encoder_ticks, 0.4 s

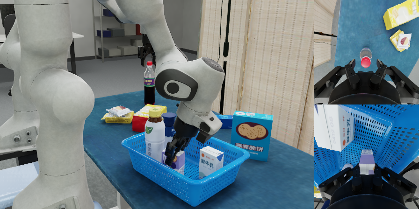R joints 9 -1 -17 -158 26 141 -12, 337 -251 84, -16 31 -94, -89 -45 0, 37. L joints 17 24 0 -96 0 119 47, 634 444 231, -1 -1 -100, -96 -27 1, 72. Camera -140 -962 552, 48 82 -33, 86 -50 1
2149,2031,1860,255,2348,3657,1915,37,2239,2317,2045,959,2049,3401,2577,72

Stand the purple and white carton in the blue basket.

2152,2061,1863,260,2379,3676,1888,0,2238,2317,2046,959,2049,3402,2577,72
